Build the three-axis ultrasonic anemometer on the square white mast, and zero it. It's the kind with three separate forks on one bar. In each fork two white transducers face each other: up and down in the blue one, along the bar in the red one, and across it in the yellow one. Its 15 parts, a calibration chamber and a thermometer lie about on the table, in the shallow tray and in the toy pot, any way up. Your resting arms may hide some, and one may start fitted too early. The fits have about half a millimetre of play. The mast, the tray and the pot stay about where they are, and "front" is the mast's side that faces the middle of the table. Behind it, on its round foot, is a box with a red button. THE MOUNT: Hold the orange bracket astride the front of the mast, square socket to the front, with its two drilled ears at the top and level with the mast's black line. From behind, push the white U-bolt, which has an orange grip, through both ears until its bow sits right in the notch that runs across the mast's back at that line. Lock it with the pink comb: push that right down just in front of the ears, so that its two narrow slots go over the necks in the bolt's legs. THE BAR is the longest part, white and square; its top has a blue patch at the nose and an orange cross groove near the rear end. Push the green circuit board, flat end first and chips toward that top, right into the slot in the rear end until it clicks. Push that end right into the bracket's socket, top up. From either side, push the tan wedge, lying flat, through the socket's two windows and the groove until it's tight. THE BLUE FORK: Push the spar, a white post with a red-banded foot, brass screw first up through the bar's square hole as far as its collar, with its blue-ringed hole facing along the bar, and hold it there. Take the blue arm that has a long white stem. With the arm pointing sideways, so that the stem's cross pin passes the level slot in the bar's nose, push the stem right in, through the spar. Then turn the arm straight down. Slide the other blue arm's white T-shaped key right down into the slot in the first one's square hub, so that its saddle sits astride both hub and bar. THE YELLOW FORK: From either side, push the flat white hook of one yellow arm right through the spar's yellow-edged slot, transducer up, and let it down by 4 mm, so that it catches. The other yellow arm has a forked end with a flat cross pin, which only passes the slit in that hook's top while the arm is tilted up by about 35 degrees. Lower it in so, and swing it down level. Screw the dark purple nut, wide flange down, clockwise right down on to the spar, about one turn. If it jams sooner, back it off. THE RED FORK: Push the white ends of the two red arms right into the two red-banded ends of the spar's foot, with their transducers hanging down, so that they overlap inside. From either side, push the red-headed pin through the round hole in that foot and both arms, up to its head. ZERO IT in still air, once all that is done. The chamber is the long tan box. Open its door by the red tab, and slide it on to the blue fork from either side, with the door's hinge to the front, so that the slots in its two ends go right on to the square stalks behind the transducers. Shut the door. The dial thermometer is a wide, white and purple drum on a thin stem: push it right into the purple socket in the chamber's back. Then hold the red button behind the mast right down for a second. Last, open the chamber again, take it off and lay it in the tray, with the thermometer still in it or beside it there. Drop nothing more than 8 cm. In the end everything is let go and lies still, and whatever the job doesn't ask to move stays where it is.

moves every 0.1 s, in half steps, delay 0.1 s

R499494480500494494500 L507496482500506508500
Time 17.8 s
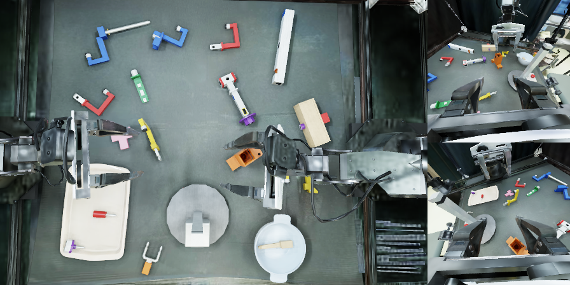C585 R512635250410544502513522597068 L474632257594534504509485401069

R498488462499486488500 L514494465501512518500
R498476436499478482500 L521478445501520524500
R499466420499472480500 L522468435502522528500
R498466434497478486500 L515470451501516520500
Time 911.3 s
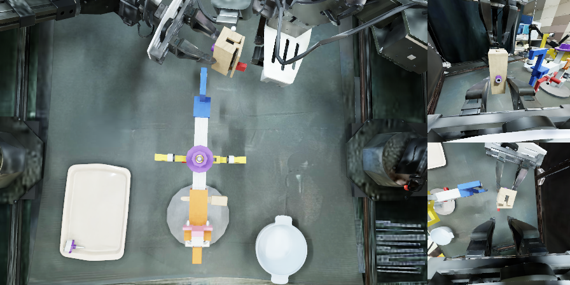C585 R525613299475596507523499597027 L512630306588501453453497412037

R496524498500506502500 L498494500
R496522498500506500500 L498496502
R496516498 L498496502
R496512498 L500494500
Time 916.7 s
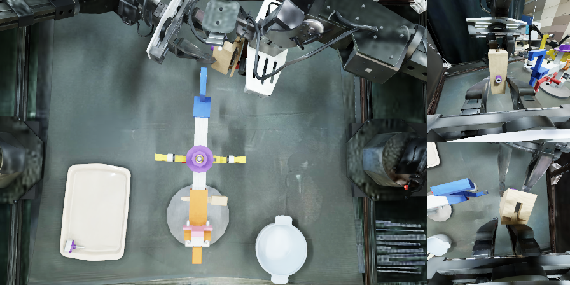C585 R522629298472596504525503597011 L512629306588501453453497412037

R500508500498500498493
R502508500500500498493
R500506502500500500493
R500506500
R500506500
R500506500
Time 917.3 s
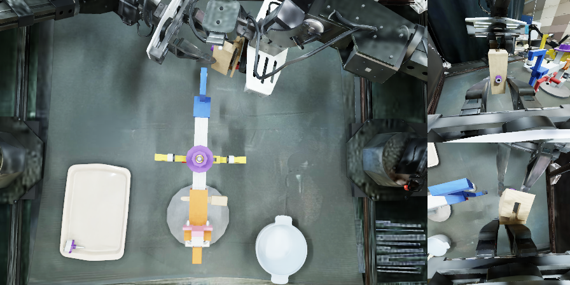C585 R522629298472596505525502597007 L512629306588501453453497412037

R500506500
R500506500
R500506500
R500504500
R500506498
R500504498
R502504500
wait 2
R500504500
R506504500498484498493
R510502501498468500493
R514504503498458500493
R512504503498456500493
R512504503498456502493
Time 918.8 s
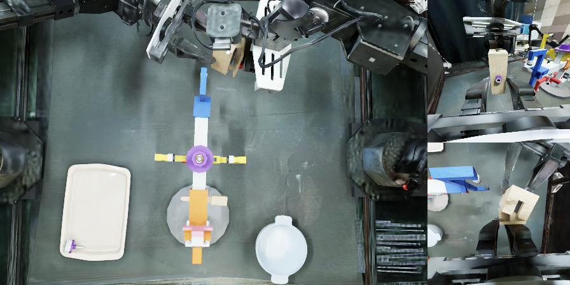C585 R524629299472596499505502600007 L512629306589501453454497411037

R512504503498456500493
R512506505498456500493
R510504505498456500493
R510504505498458500493
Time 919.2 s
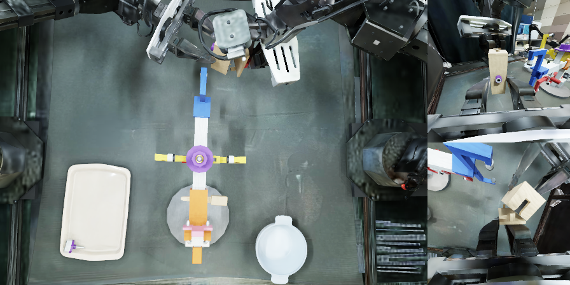C585 R526630300472596492477501597007 L512629306588501453453497412037

R508502508498456500493
R508502508498456500493
R508502508498456500493
R507502510498456500493
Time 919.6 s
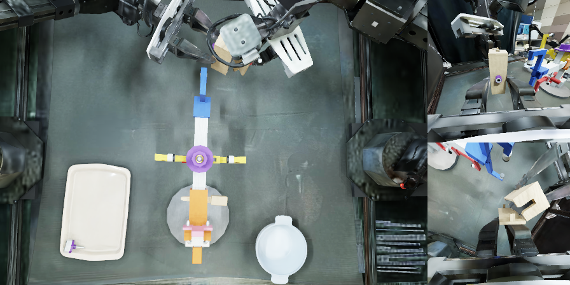C585 R528630302475596485451501587007 L512629306588501453453497412037

R507504510498456500493
R507504512498456500493
R505502512498456500493
R505502512498456500493
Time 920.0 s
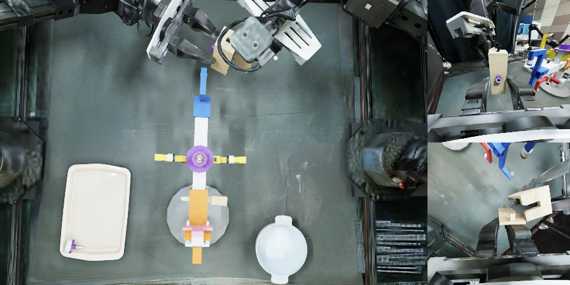C585 R529630304479596479429500570007 L512629306588501453453497412037

R503504512498456500493
R503504512498456500493
R501502512498454498493
R501502512498456498493
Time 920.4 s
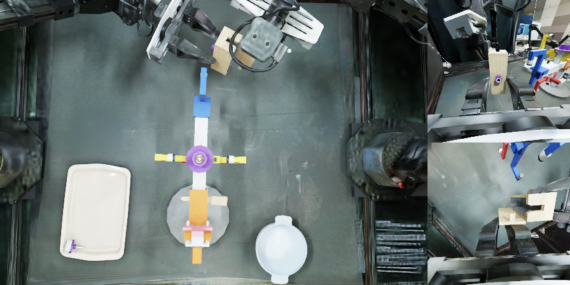C585 R529630306485595474412499548007 L512629306588501453453497412037

R501504512498456498493
R499504512498456500493
R499502514500456500493
R499502512498456500493
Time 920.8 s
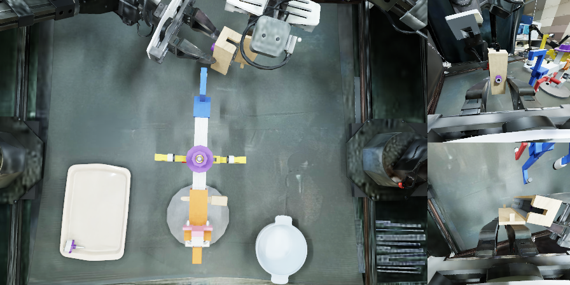C585 R529630309493595471402499522007 L512629306588501453453497412037

R497504512498454500493
R498502506498470498493
R498502500500486498493
hold
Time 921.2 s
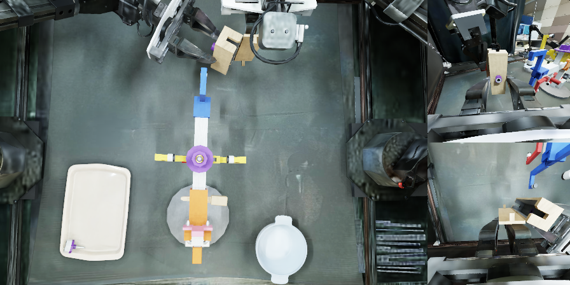C585 R528630311498595469400498500007 L512629306589501454454497411037

hold
R500504496
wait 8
R500500500
hold
R500500502500500500521
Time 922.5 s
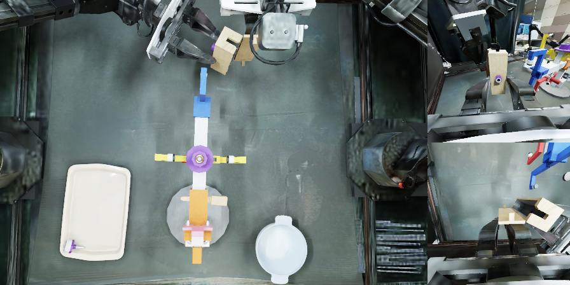C585 R528630311499595470400499499007 L512629306588501453453497412037

R500500500500500500521
R500498500500500500516
R500494500 L500506500
R500494500 L500506500
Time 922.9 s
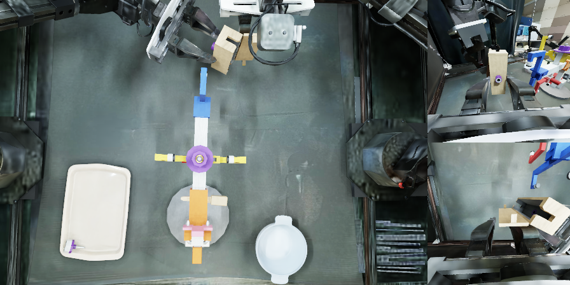C585 R528631311500595470400500498027 L512628306588500453453498412037

R500492500 L500506500
R500492500
R500492500
R500492500
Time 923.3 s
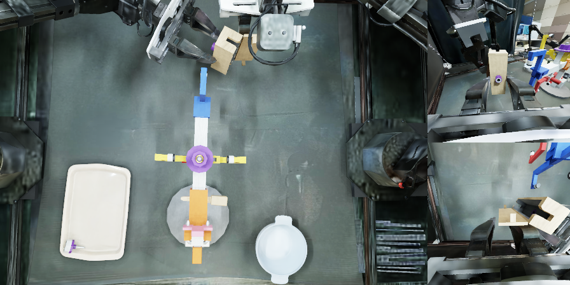C585 R528631311501595470400500498027 L512629306588501453453498412037

R500492498
R500492500
R500492498
R500492500
R500492500
R500492500
R500492500
R500492500
R500492500
R500492500
R500492500
R500492500
R500492500
R500472506
R501454512
R499444524
R502446534
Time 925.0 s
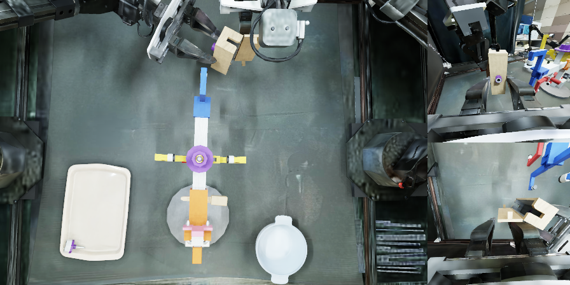C585 R528627311500595469400499497027 L512629306589501453454497412037

R505456546
R505462554
R506478542 L486502501502498500490
R506490526 L472502500500494500490
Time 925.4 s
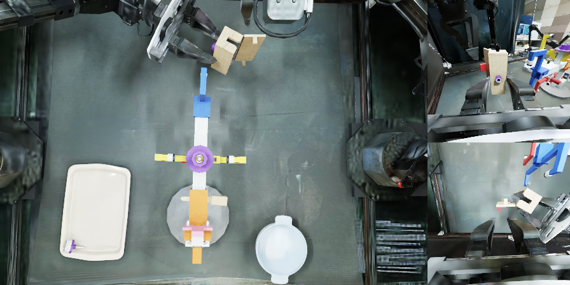C585 R528619316500595469400499497027 L512629306589501454454497411037

R505498514 L454500499500490498490
R505500510 L442498499500488498490
R503500510 L436502496500486498490
R500500508502500502500 L433504490500484500490
